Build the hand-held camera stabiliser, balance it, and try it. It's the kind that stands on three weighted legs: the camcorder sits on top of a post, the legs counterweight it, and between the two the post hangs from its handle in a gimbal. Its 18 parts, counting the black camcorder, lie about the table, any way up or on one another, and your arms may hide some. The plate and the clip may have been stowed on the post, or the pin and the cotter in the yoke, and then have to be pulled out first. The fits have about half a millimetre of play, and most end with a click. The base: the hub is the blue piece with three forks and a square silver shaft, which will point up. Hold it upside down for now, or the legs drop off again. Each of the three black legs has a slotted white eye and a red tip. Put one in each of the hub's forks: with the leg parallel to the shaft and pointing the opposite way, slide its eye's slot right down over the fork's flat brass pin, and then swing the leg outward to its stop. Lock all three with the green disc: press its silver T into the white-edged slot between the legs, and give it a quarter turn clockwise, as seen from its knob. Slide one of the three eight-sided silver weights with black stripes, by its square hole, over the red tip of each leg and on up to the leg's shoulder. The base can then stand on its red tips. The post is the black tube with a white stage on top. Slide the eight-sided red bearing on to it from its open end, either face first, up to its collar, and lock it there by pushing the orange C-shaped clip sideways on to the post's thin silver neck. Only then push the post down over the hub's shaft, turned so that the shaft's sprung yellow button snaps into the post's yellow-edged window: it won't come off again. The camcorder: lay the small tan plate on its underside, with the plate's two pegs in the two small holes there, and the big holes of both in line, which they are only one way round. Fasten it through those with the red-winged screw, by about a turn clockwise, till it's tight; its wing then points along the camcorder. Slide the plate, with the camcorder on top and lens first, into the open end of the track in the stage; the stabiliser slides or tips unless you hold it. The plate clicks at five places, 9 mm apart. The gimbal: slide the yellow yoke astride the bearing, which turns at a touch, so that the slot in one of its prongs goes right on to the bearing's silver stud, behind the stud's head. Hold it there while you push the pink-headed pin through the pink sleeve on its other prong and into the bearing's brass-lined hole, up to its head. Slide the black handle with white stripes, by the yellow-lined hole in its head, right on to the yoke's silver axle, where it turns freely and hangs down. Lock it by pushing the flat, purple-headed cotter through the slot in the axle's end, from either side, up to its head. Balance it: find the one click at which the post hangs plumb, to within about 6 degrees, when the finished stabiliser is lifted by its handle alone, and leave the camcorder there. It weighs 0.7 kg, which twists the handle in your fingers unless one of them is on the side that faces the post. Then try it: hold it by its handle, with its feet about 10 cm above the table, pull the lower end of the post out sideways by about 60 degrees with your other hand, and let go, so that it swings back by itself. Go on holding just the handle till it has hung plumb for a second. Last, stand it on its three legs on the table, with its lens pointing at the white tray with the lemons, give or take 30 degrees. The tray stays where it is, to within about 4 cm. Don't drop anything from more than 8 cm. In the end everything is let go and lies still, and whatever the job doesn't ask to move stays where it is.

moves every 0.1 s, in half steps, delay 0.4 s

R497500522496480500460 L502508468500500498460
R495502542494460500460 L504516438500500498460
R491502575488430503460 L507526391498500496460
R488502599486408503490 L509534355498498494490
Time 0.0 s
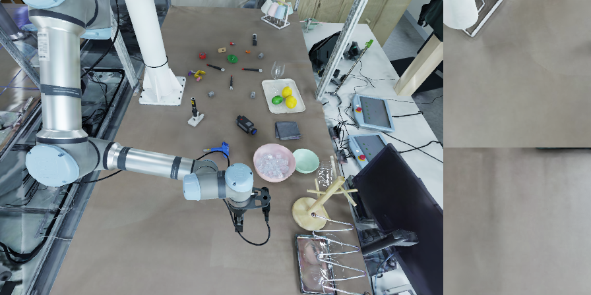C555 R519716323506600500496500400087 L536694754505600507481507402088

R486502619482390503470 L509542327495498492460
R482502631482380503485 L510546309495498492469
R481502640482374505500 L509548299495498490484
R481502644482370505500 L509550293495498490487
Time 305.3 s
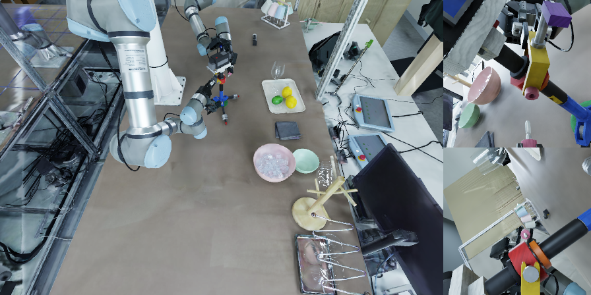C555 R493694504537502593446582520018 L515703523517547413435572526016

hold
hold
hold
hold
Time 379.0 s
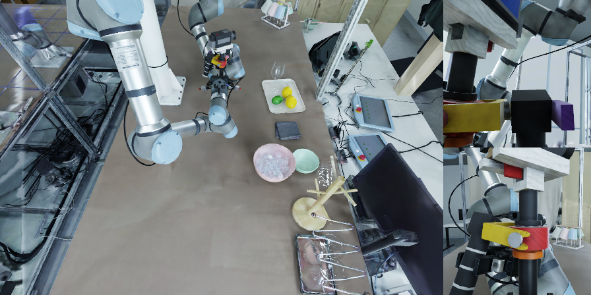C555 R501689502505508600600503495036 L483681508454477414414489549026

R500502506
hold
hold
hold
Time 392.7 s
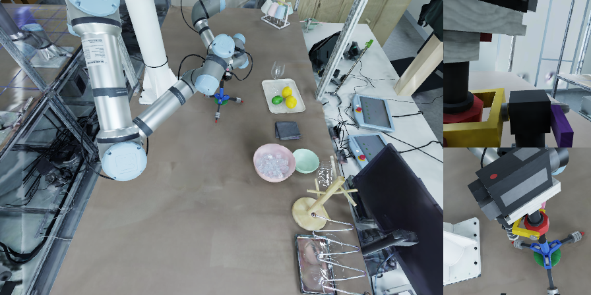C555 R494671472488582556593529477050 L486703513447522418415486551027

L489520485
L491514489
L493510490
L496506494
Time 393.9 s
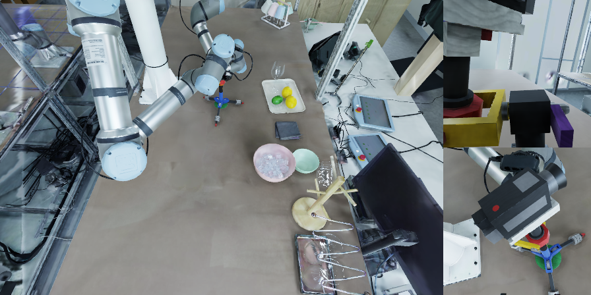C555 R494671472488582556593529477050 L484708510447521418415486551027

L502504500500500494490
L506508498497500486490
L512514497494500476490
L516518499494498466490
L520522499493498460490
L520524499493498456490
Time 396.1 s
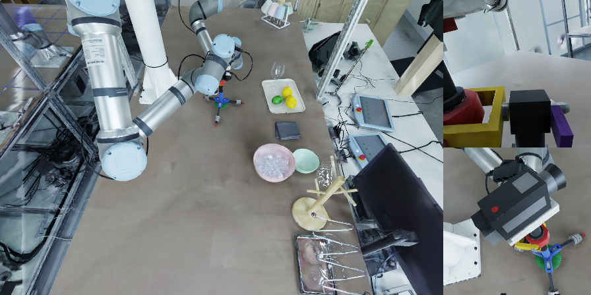C555 R494671472488582556593529477050 L489714508459534415417525550027

L500498500500500500511
hold
hold
hold
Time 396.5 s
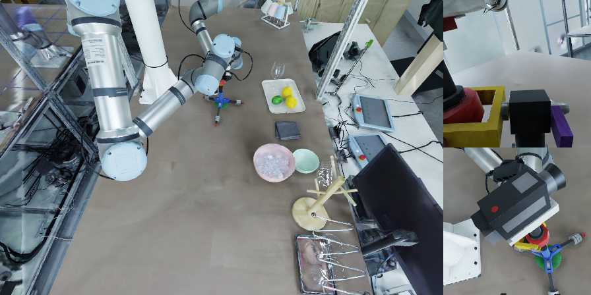C555 R494671472488582556593529477050 L489714509459534415417525550038

hold
hold
hold
hold
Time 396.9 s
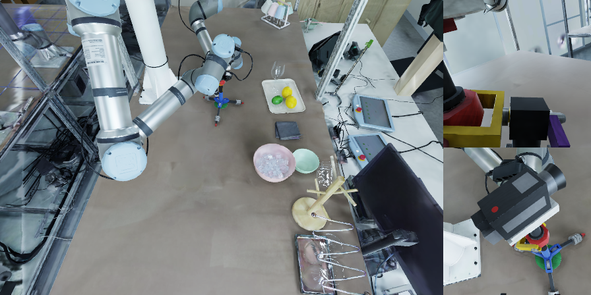C555 R494671472488582556593529477050 L489714509459534415417525550037

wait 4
L509494513
L516488529
L525480550
L532472568
L527460578
L522450587
L500434588
L482422587
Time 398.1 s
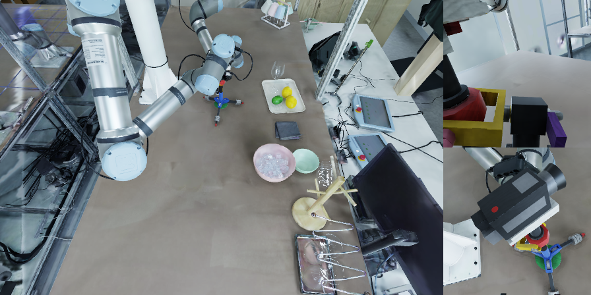C555 R494671472488582556593529477050 L491713513459534415417525550037

L469420578
L464422570
L471442550
L480460533
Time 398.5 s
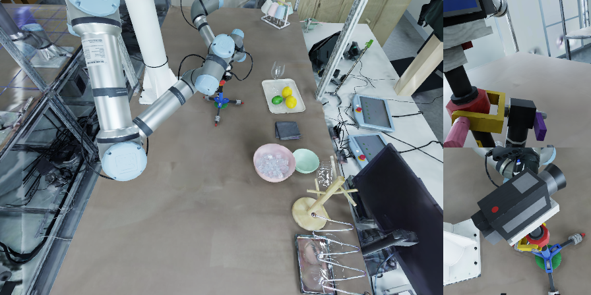C555 R494671472488582556593529477050 L493708522459534415417525550037

L489478519
L495488508
L498494504
hold
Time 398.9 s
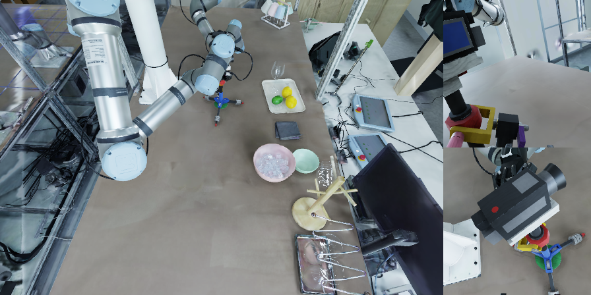C555 R494671472488582556593529477050 L489698531459534415417525550037

hold
hold
hold
hold
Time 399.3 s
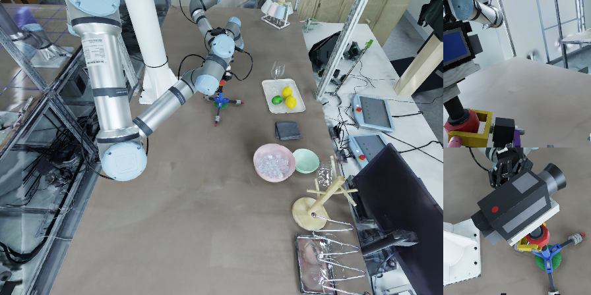C555 R494671472488582556593529477050 L489697532459534415417525550037

hold
hold
hold
hold
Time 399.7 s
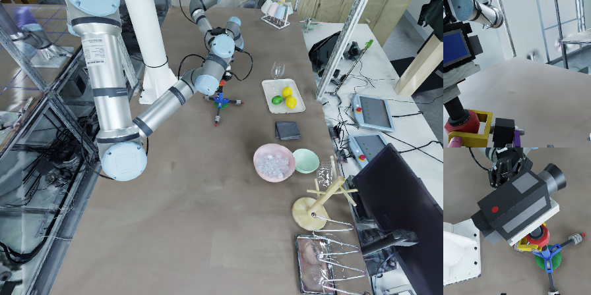C555 R494671472488582556593529477050 L489697532459534415417525550037

hold
hold
hold
hold
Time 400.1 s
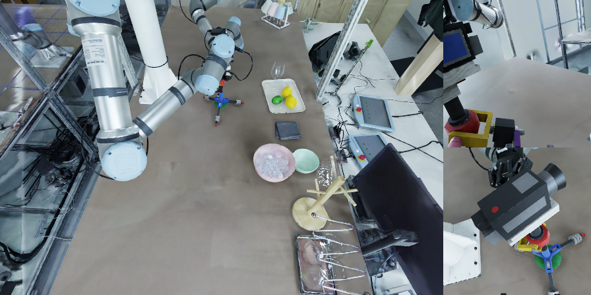C555 R494671472488582556593529477050 L489697532459534415417525550037

hold
hold
hold
hold
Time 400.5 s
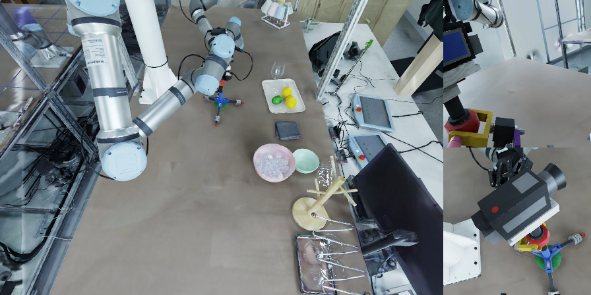C555 R494671472488582556593529477050 L489697532459534415417525550037

done
